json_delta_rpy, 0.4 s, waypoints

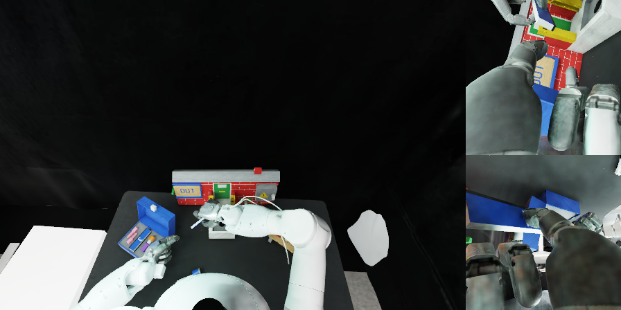R 468 94 182, 15 33 -93, -72 -61 -33, 8, tips -46 -84 194, -44 -98 193, -26 -72 102, -8 -80 92, 10 -88 83. L 393 195 146, 52 -86 -2, 41 27 -87, 38, tips -47 74 194, -46 122 194, -23 77 100, -6 82 91, 13 89 80. Camera -47 -36 1183, 68 -1 -73, 2 -100 3

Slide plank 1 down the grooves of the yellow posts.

{"right": {"position": {"x": 87.8, "y": -58.6, "z": 40.3}, "rotation": {"roll": 0.8, "pitch": 11.2, "yaw": -26.7}, "grip": 0.00, "thumb": {"thumb_x": -0.1, "thumb_y": 0.2, "thumb_z": 0.1}}, "left": {"position": {"x": -23.5, "y": 56.2, "z": 8.8}, "rotation": {"roll": 21.0, "pitch": -11.6, "yaw": 14.1}, "grip": 0.37, "index": {"index_x": -0.1, "index_y": 0.2, "index_z": 0.0}, "ring": {"ring_x": 0.0, "ring_y": 0.1, "ring_z": -0.1}}}
